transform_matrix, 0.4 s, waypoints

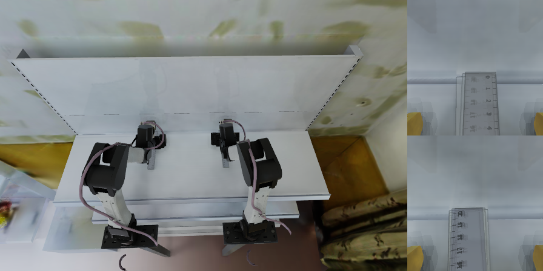R 447 -169 28, 76 -1 -65, 0 -100 1, 80. L 447 185 27, 75 0 -66, 0 -100 0, 81. Camera -124 -39 934, 54 -3 -84, -3 -100 1
right matrix: 0.655 -0.005 0.756 0.447 0.005 -1.000 -0.010 -0.169 0.756 0.010 -0.655 0.028; gripper: 0.080
left matrix: 0.657 0.000 0.754 0.447 0.001 -1.000 -0.001 0.185 0.754 0.001 -0.657 0.027; gripper: 0.081

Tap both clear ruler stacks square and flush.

right matrix: 0.665 -0.003 0.747 0.448 -0.001 -1.000 -0.003 -0.168 0.747 0.001 -0.665 0.019; gripper: 0.079
left matrix: 0.666 0.000 0.746 0.449 0.001 -1.000 -0.001 0.186 0.746 0.001 -0.666 0.019; gripper: 0.080
